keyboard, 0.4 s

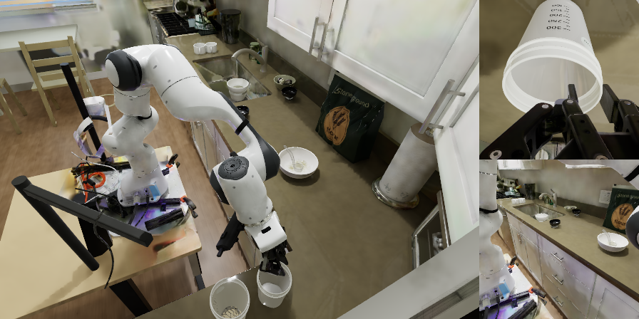R 114 687 308, 37 91 -20, 40 4 92, 31. Camera 1013, 0 69 73, 100 0 0

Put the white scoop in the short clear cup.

> r27 s1 z7
